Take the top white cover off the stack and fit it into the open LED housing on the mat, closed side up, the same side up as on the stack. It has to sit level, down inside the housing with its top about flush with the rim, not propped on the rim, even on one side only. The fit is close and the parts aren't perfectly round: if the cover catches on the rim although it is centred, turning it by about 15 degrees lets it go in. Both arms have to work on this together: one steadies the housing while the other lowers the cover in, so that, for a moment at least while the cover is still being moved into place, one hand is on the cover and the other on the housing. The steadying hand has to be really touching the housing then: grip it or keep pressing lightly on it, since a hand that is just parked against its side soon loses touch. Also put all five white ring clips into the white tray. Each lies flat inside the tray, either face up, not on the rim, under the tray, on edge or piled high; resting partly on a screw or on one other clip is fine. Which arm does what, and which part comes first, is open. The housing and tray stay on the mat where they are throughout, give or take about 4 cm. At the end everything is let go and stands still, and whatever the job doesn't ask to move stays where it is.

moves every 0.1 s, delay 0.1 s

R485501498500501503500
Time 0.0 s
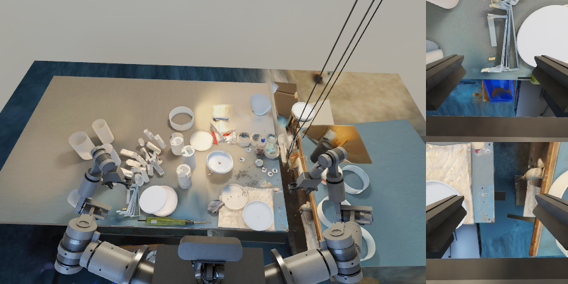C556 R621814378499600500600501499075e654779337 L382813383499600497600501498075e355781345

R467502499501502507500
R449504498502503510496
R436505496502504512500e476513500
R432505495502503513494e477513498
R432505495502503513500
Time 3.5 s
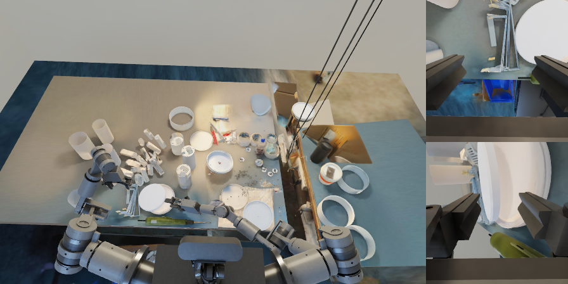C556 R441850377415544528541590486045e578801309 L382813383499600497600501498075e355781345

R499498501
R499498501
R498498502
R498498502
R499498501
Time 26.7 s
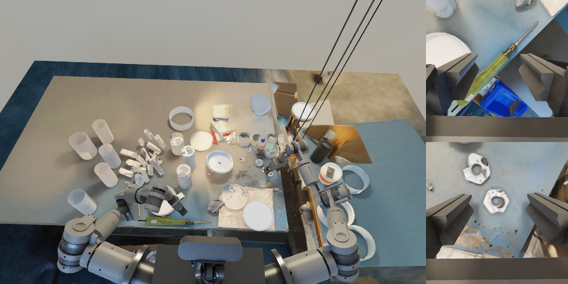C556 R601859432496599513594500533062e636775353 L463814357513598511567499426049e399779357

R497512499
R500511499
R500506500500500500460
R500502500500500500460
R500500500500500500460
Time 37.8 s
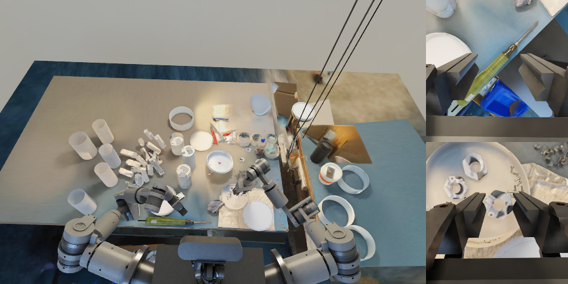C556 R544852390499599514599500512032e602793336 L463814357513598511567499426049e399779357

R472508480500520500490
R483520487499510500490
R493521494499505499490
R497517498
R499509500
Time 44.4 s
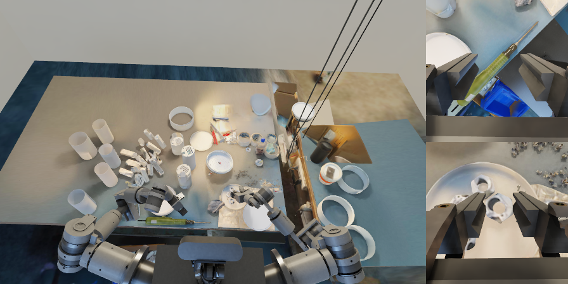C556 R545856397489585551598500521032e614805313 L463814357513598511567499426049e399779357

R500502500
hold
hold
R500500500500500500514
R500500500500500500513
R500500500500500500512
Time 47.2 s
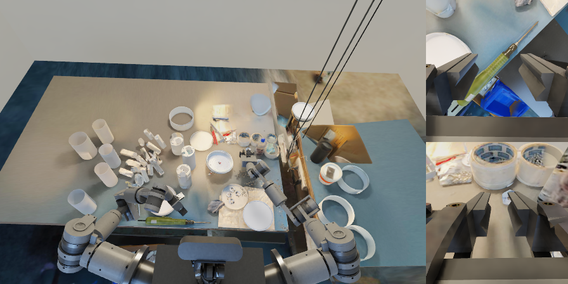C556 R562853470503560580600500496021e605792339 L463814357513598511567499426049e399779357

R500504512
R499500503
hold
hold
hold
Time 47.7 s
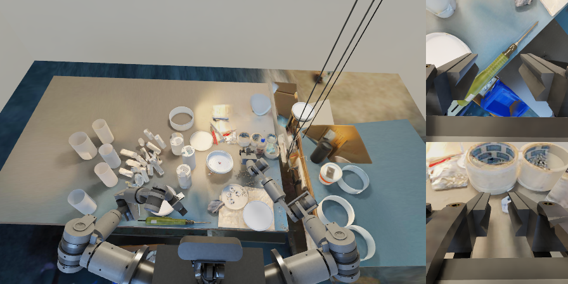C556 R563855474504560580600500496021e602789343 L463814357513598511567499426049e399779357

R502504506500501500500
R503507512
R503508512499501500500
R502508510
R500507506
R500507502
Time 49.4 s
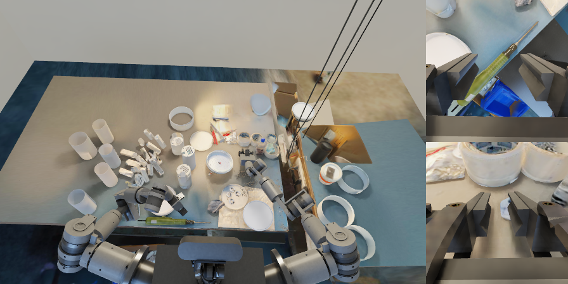C556 R561861473504561579600500495021e599789343 L463814357513598511567499426049e399779357

R494501482
R494501483
R494501484
R498493491
R502485499
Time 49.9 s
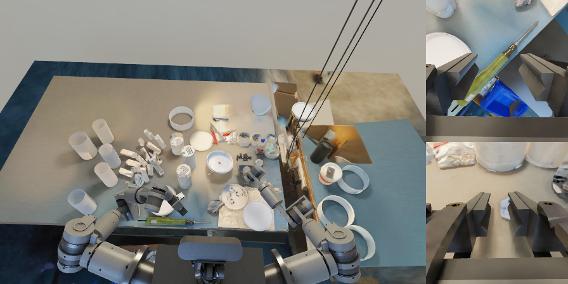C556 R558861465504561579600500495021e602792339 L463814357513598511567499426049e399779357

R504490501493497499512
R505497502487494499512
R506498504487495500521
R507498505487495500515
R506499503488495500517
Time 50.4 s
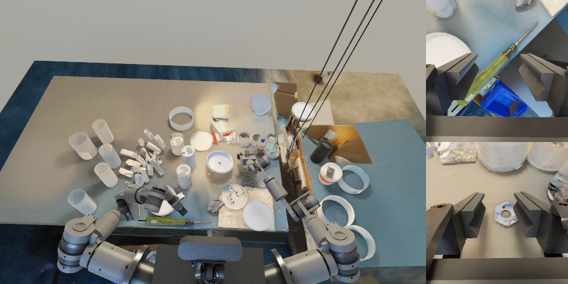C556 R560858466499574568600498503038e605788344 L463814357513598511567499426049e399779357

R504498503490496501511
R502499502495498501507
hold
hold
hold
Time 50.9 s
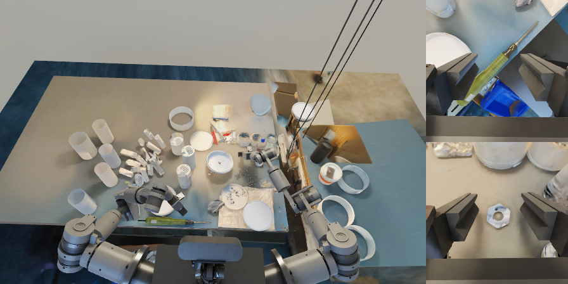C556 R562857467495581559600500508050e606783350 L463814357513598511567499426049e399779357

hold
R500506496
R500512493
R500513495
R500511498
R500506500500500500460
R500501500500500500460
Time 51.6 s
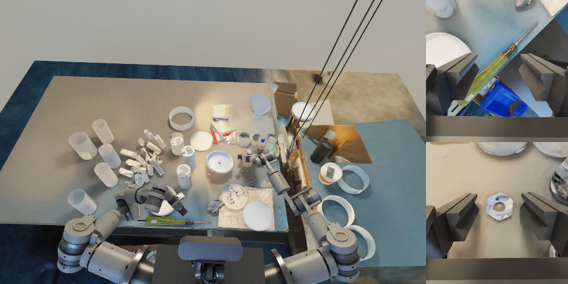C556 R562862465495581558600500508045e606784349 L463814357513598511567499426049e399779357

R500500500500500500461
R500500500500500500470
R500500500500500500470
R500500500500500500470
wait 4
R500489492
R500477485
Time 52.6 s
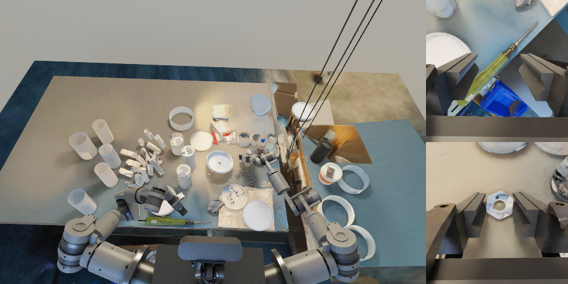C556 R562862464495581558600500508032e607785348 L463814357513598511567499426049e399779357

R495482466500496500490
R493491447500493500490
R493495440499493500490
R492497438499493499490
R492497439500493499490
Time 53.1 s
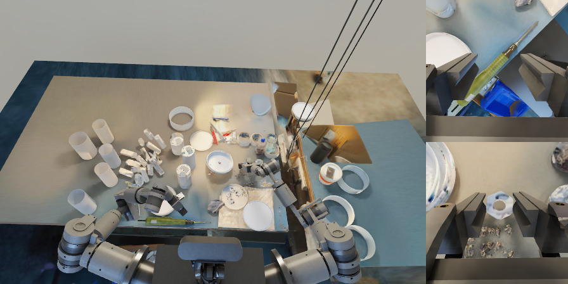C556 R556854438489581557598500519032e618795333 L463814357513598511567499426049e399779357

R492497439500493500490
R492497439499493500490
R491497438499493500490
R491496439500493500490
R492496439500492500490
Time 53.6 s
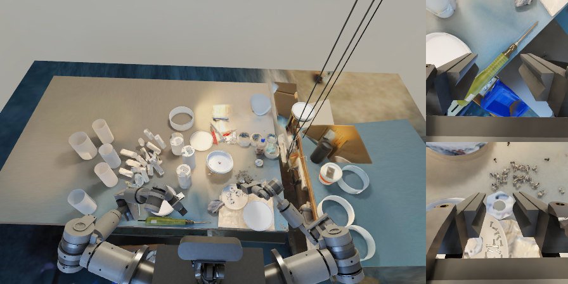C556 R551851408482581556595500531032e626802318 L463814357513598511567499426049e399779357

R493506452500495500490
R495516463500497500490
R497518479
R499516493
R500509499
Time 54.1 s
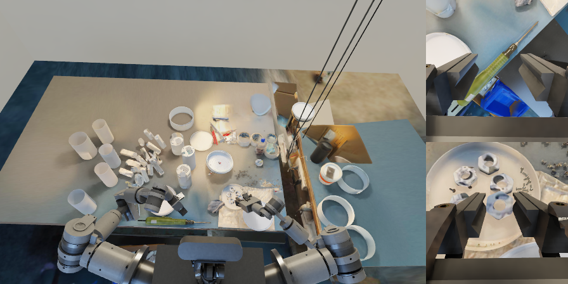C556 R547856388478581554592500538032e631805305 L463814357513598511567499426049e399779357

R500502499
hold
hold
R500500500499501500514
R500500500499501500513
R500501499500500500511
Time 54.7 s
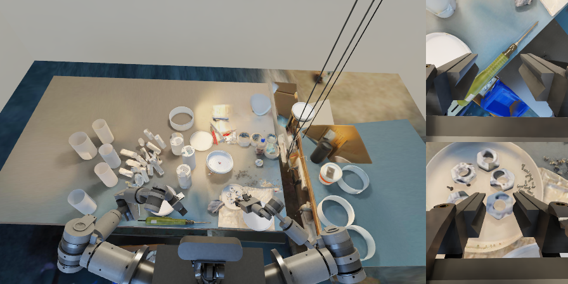C556 R547858387478581554593500538035e631805304 L463814357513598511567499426049e399779357

R500500501500500500505
hold
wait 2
R500484500
R500468500
R510455493496503499506
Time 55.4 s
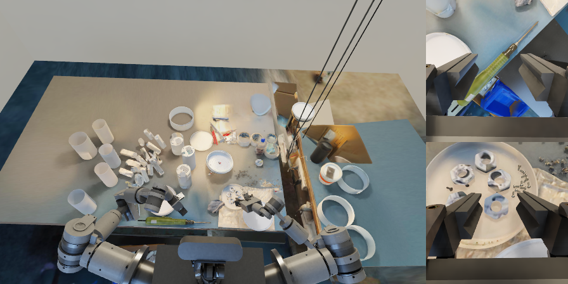C556 R548854387479582553593500537041e629805307 L463814357513598511567499426049e399779357

R521448485491506497506
R531452477487509495513
R537458471485511495511
R530469477488508496511
R519478486492505498507
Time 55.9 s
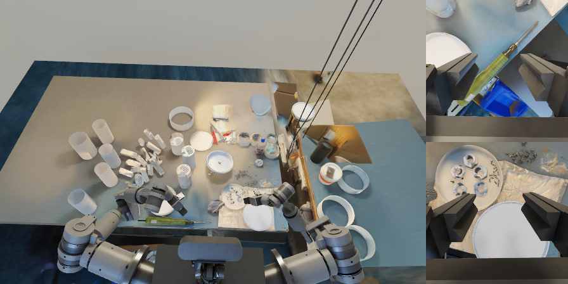C556 R562830377491592538597500523054e620801321 L463814357513598511567499426049e399779357

R509489494496503499500
R502498499
hold
hold
hold
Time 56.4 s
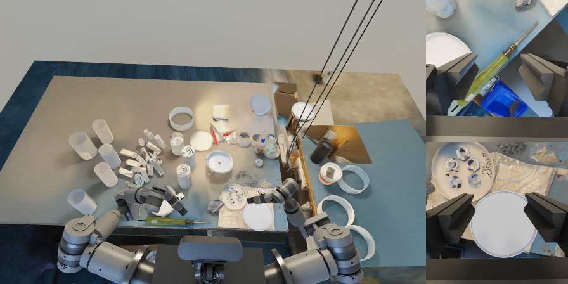C556 R566826374494594533598499520058e617799326 L463814357513598511567499426049e399779357

hold
hold
hold
hold
hold
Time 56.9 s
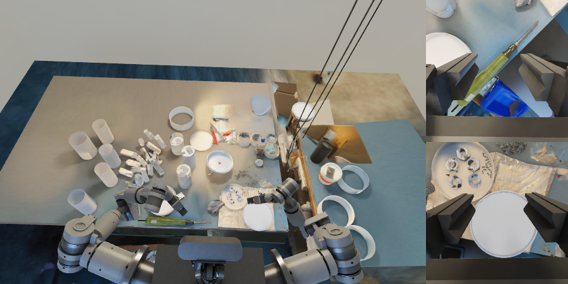C556 R566826374494594533598499520058e616799326 L463814357513598511567499426049e399779357

hold
hold
hold
hold
hold
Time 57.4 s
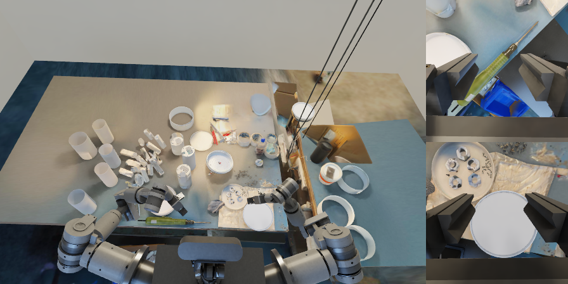C556 R566826374494594533598499520058e616799326 L463814357513598511567499426049e399779357

done
